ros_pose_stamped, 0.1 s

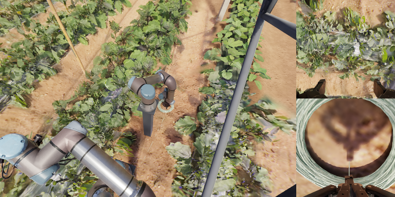R -143 -724 117, -18 38 -91, -91 -42 1, 1. L 366 362 1214, 46 -1 -89, -1 100 -1, 88. Camera -215 348 1941, 17 -52 -83, -95 -32 0
right_pose: {position: {x: -0.1433, y: -0.7242, z: 0.1175}, orientation: {x: -0.823, y: 0.525, z: 0.184, w: 0.114}}
right_gripper: {position: 0.0010}
left_pose: {position: {x: 0.3659, y: 0.3616, z: 1.2143}, orientation: {x: -0.008, y: 0.972, z: -0.005, w: 0.235}}
left_gripper: {position: 0.0876}

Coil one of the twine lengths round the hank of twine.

right_pose: {position: {x: -0.1415, y: -0.7233, z: 0.1114}, orientation: {x: -0.822, y: 0.524, z: 0.189, w: 0.116}}
right_gripper: {position: 0.0000}
